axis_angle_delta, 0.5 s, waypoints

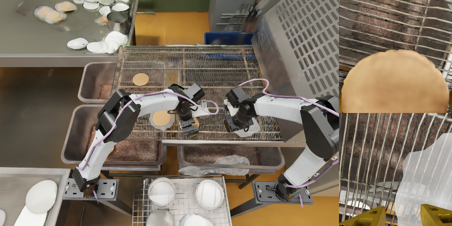R 276 -222 15, 15 4 -99, 30 -95 1, 31. L 297 -26 13, 7 -26 -96, -96 -27 0, 90. Camera -160 38 845, 52 3 -85, 2 -100 -2

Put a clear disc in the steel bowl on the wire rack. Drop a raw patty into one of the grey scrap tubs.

right position: -0.1 0.0 0.7; rotation: -0.30 -0.13 0.95 0.4; gripper: 0.4
left position: 0.0 0.0 0.0; rotation: 0.58 0.05 0.81 0.6; gripper: 8.4
